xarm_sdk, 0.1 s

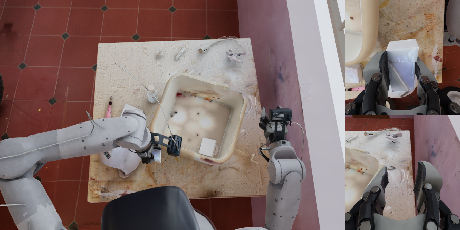R 467 -407 220, 97 -1 -23, -1 -100 0, 41. L 322 28 177, -8 -20 -98, -98 18 5, 37. Camera 76 -43 1206, 36 0 -93, -3 -100 -1
right.set_servo_cartesian([466.7, -407.4, 220.2, 179.9, -76.8, -0.3])
right.set_gripper_position(278)
left.set_servo_cartesian([321.8, 28.4, 176.8, 177.1, -12.0, -99.8])
left.set_gripper_position(247)

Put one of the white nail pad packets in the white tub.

right.set_servo_cartesian([466.7, -407.2, 220.0, 179.5, -76.8, 0.1])
right.set_gripper_position(269)
left.set_servo_cartesian([341.6, 3.3, 177.7, 177.1, -12.0, -101.3])
left.set_gripper_position(167)
